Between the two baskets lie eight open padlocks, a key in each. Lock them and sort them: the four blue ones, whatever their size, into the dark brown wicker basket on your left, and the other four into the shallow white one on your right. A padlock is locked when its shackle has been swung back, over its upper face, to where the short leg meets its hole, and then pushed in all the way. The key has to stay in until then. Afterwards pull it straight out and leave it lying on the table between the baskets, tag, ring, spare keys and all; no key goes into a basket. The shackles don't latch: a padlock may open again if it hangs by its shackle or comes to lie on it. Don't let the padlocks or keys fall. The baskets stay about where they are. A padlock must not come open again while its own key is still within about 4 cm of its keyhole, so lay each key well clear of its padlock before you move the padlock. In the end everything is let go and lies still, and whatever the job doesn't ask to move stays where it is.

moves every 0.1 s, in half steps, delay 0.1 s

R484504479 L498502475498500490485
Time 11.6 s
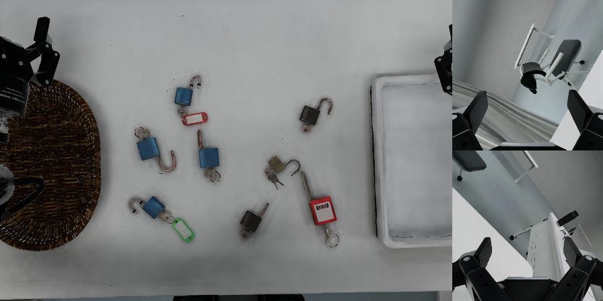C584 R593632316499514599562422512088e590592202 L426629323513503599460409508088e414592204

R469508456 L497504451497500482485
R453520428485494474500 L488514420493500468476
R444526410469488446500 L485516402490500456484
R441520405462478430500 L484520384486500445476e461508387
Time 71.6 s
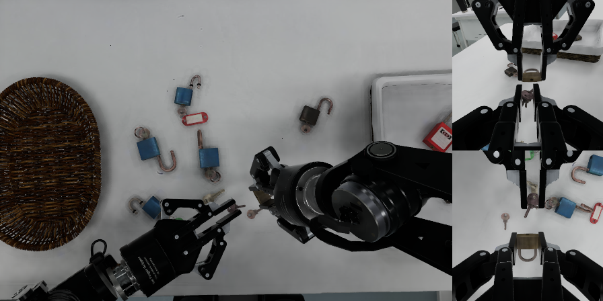C584 R512648249467594500453484587029e579551231 L503646245581532549454483587015e409599177

L492566538483498512486
L544564544479496513490
L584546536480498509490
L594540531480498509490
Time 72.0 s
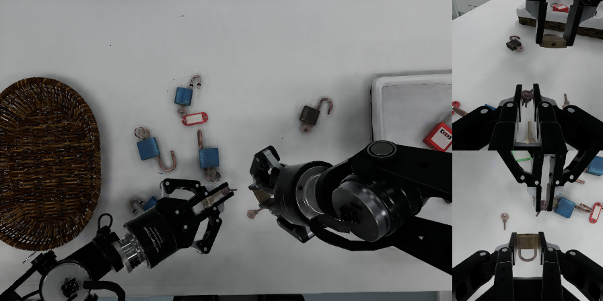C584 R512648250467594500453484587029e579551231 L503660253576546546452491587015e414602184

L576542521484498507490
L558546514488500505490
L533548507491500505490
L523540501493500502490
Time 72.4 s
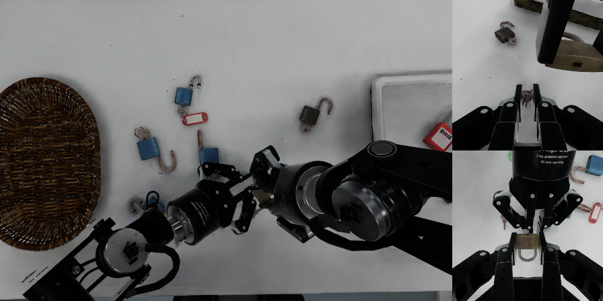C584 R512648250467594500453483587029e579551231 L515670258572555543450498587015e428606192

L509526495496500502520
L500516490496502502520e500496510
L496512489497502503515e494496508
L497504497
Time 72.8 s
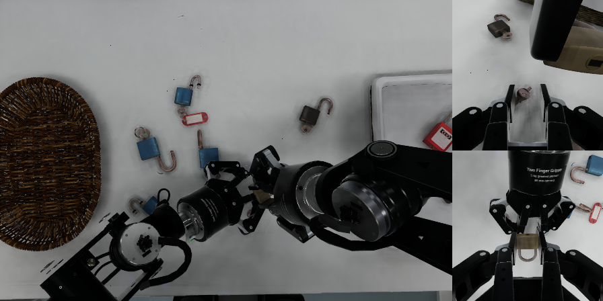C584 R512648250467594500453483587029e579551231 L518674258572556541450500587030e432606195

L499504494
L499504494
L501502496
L501502496
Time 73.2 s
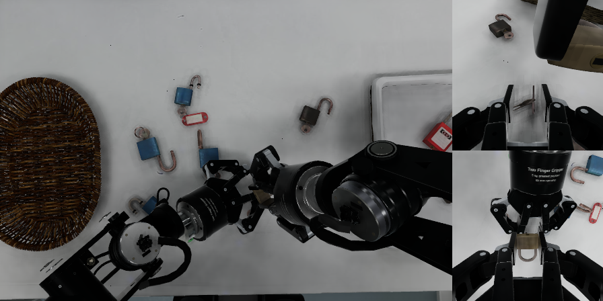C584 R512648250467594500453483587029e579551231 L517674258571557542450499587033e431606195

hold
hold
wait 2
R532502511500502497490 L494478498504500498500
R562504522499504494490 L487454494509500495500
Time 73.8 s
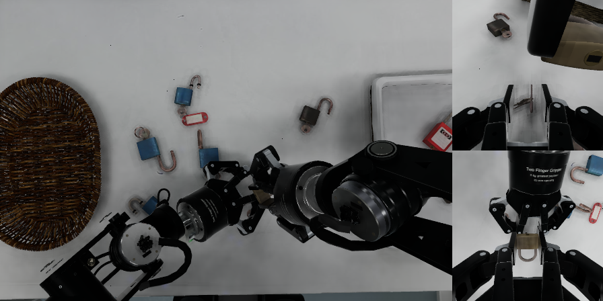C584 R512648250467594500453483587029e579551231 L517674258571557541450499587033e431606195

R600506536499508489490 L465438486518500491495
R615504543499510486490 L446432481523500491495
R628504549498512483490e520468491 L423438471527498489482
R627504547500512482490e511468496 L410444465530496489485
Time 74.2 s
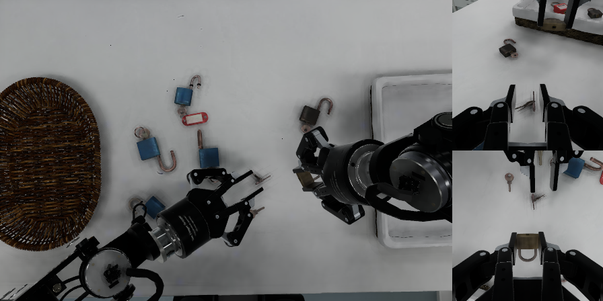C584 R529649256473596500455487589029e585549229 L512661255575547547451492587029e421604189

R627502550502514481490 L416464467521496494477
R625504546500514482490 L432472473514498496484
R627508544501514480490 L462484487508500499495
R625512543501514480490e495506503 L485498496
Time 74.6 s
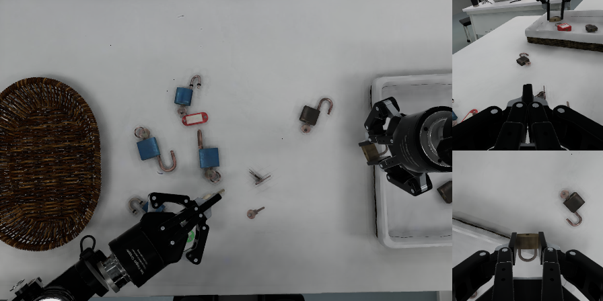C584 R559650267487599502463493593029e588546228 L496651249577532555448480583000e407598177

R607542534500512484490e478534511 L499498502
R581566530501508486490
R539584509498504490490
R509586495497504495490
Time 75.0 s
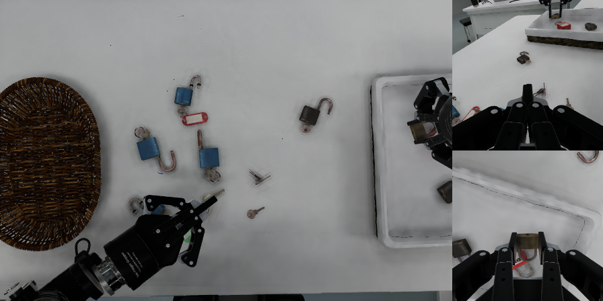C584 R579659275498600505470495595029e584554228 L495650248577532555449480583000e406597176

R495574491
R494556492
R494530495500498500514
R495514493498498499514
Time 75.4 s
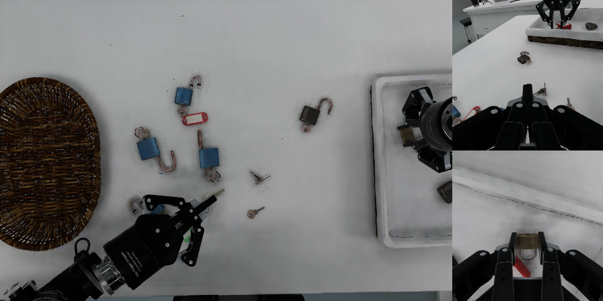C584 R579672275499600504472496596029e578568228 L495650249577532555449479583000e406597176

R500504497498500499511
R498502496
R498502496
hold
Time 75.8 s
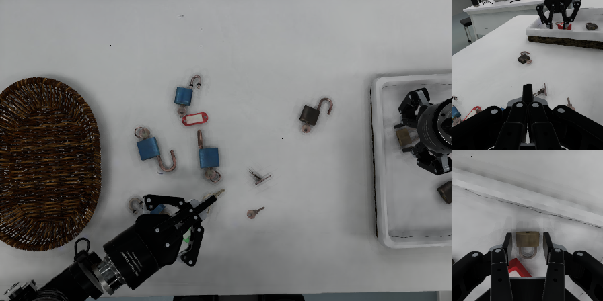C584 R579672275500600504471497596041e577569227 L495650249577532555449479583000e406597176

hold
hold
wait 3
R498476499
R498454499
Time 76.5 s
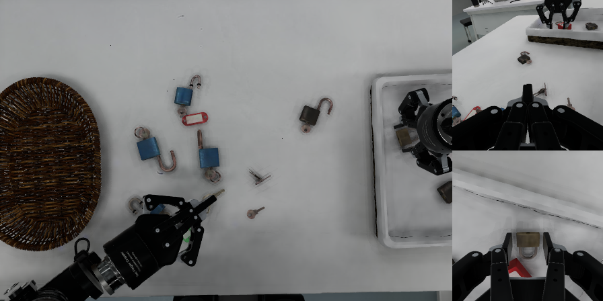C584 R579672274500600503471497596041e578567228 L495650249577532555449479583000e406597176

R500422510507488498500
R495408512511476496500
R454422522514462493500
R416444529519450490500e452428520
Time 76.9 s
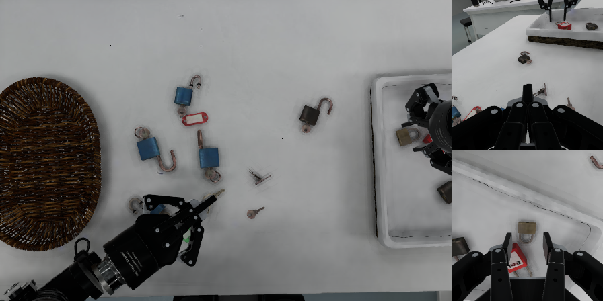C584 R578660274501600505463495593041e583553229 L495650249577532555449479583000e406597176

R387472531520440485500e420456525
R382490533518436481500
R376510528515438481506
R382518524515442479506
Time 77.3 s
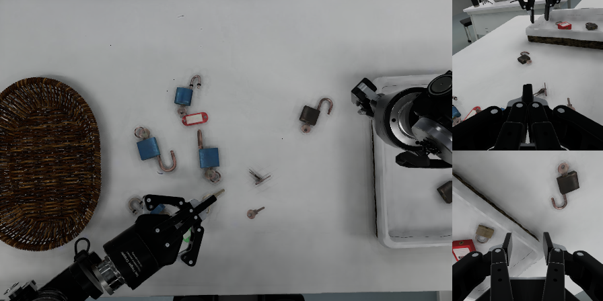C584 R556654280508597522425491565042e568544234 L495650249577532555448479583000e406597176

R401534520511454483505
R419548514509466486500
R459556505504482493500
R483554502e493564489
